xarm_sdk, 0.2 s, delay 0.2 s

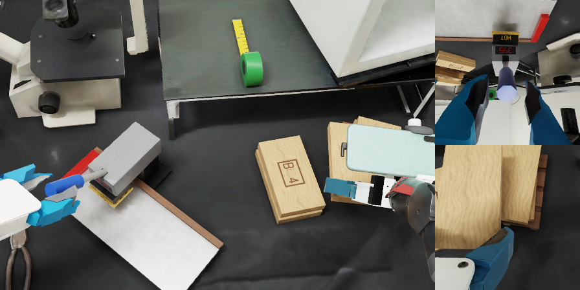R 345 -361 118, 54 -13 -83, -24 -97 0, 98. L 376 166 205, 54 -52 -67, 69 72 0, 41. Camera 3 5 918, 50 -12 -85, -15 -99 6
right.set_servo_cartesian([345.1, -360.6, 118.2, -179.9, -33.5, -13.7])
right.set_gripper_position(655)
left.set_servo_cartesian([376.2, 166.2, 204.9, 179.7, 48.3, 135.7])
left.set_gripper_position(272)

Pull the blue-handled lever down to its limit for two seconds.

right.set_servo_cartesian([309.9, -255.6, 132.8, -180.1, -35.3, 7.1])
right.set_gripper_position(499)
left.set_servo_cartesian([376.2, 166.2, 204.8, 179.6, 48.3, 135.6])
left.set_gripper_position(281)
